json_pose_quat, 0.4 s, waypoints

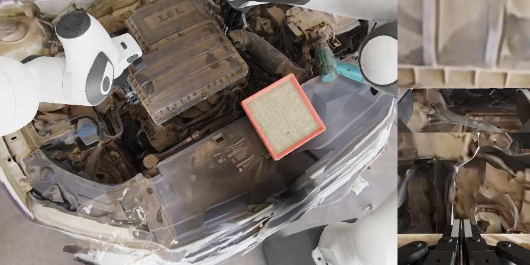R 702 -214 144, 3 21 -98, -93 -36 -10, 1. L 552 122 130, 15 -14 -98, -92 -37 -9, 85. Camera 39 16 896, 39 -8 -92, -20 -98 0
{"right": {"position": [0.702, -0.214, 0.144], "rotation": [0.094, -0.823, 0.559, 0.048], "gripper": 0.001}, "left": {"position": [0.552, 0.122, 0.130], "rotation": [0.013, 0.821, -0.561, 0.102], "gripper": 0.085}}

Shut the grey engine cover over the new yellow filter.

{"right": {"position": [0.726, -0.239, 0.140], "rotation": [0.091, -0.824, 0.554, 0.079], "gripper": 0.000}, "left": {"position": [0.586, 0.065, 0.127], "rotation": [0.029, 0.824, -0.557, 0.093]}}
